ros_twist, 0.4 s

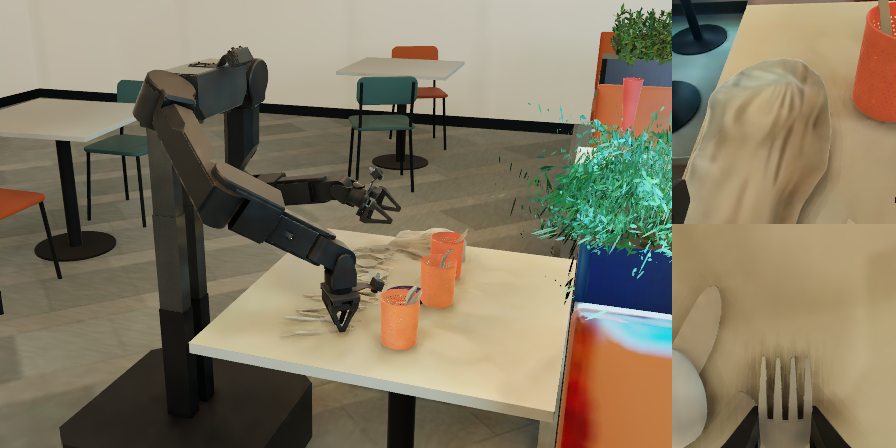R 466 -253 13, 1 0 -100, 63 -78 0, 23. L 440 251 117, 92 5 -38, 4 -100 -2, 99. Camera 1003 -1722 833, -33 88 -34, 94 35 0

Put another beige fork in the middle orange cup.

right_twist: {linear: {x: -0.002, y: 0.013, z: 0.094}, angular: {x: 0.11, y: -0.12, z: 0.02}}
right_gripper: {position: 0.017}
left_twist: {linear: {x: 0.000, y: 0.000, z: 0.000}, angular: {x: 0.00, y: 0.00, z: 0.00}}
left_gripper: {position: 0.099}
